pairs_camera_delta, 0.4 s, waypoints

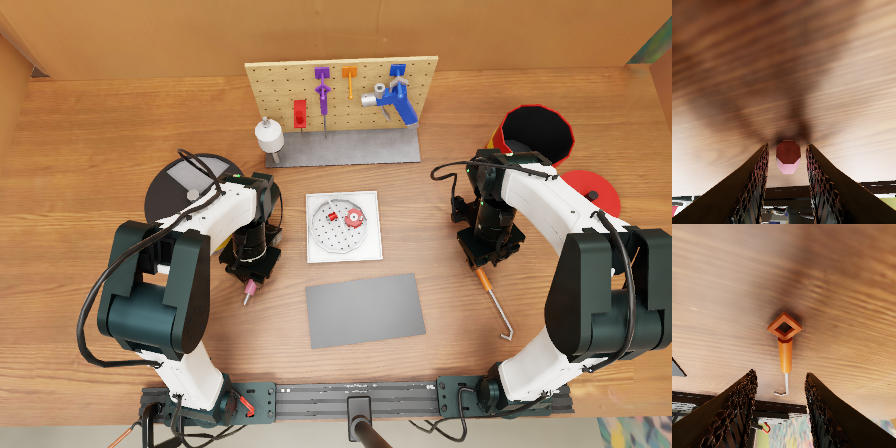R 292 75 763, 15 63 77, 93 -35 11, 41. L -172 116 792, -11 67 73, 95 29 -12, 32. Camera 801, -1 -34 -94

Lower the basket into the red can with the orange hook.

R: position x=+2 y=+1 z=-3 rotation rx=-0.7 ry=+0.4 rz=-0.4 grip=-1 | L: position x=-2 y=+10 z=+1 rotation rx=-1.5 ry=-0.3 rz=+0.1 grip=-1
